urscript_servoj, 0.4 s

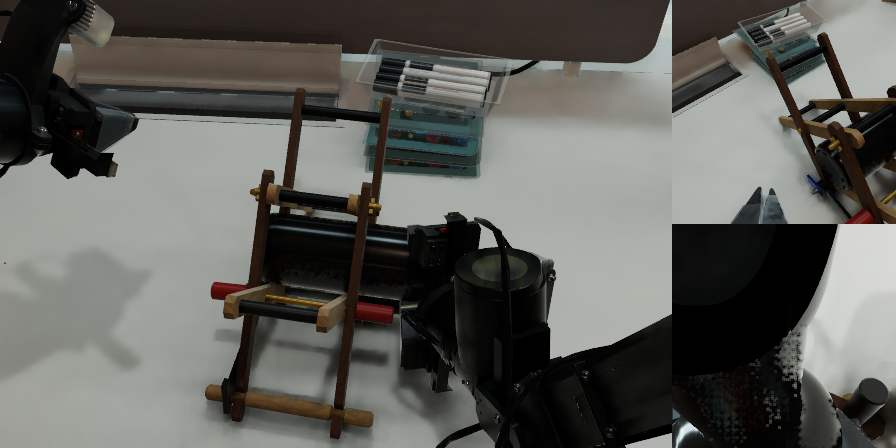R joints 24 116 54 46 3 98, 489 -78 81, 88 36 -32, -34 2 -94, 68. L joints -9 93 76 -13 24 15, 471 164 243, 71 -52 -47, -59 -81 0, 0. Camera -28 -56 625, 72 7 -69, 10 -100 0
servoj([0.4199, 2.0325, 0.9413, 0.8053, 0.0610, 1.7116]) # right
rq_move(57) # right
servoj([-0.1581, 1.6147, 1.3193, -0.2305, 0.4214, 0.2600]) # left
rq_move(255) # left

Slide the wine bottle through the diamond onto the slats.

servoj([0.4442, 2.0456, 0.9699, 0.7930, 0.0786, 1.7235]) # right
rq_move(177) # right
